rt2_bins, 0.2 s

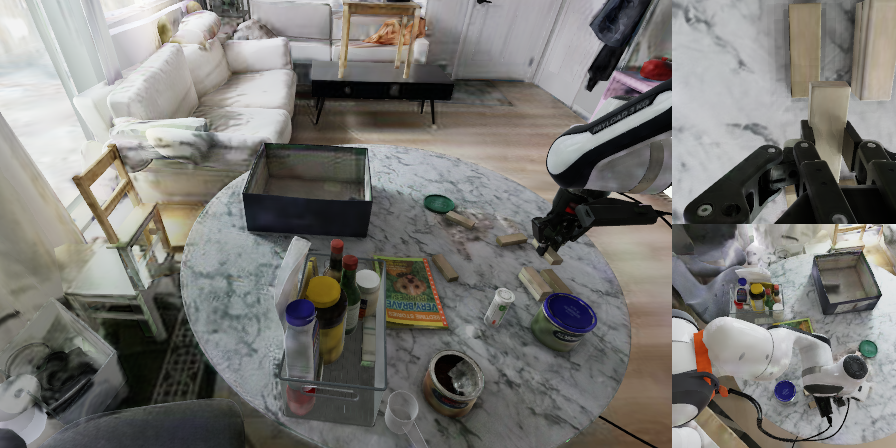R 515 -316 65, 0 0 -100, 52 85 0, 25. Camera 369 454 597, 59 -51 -63, -63 -78 5

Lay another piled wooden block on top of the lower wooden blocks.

0 113 134 127 128 128 132 255
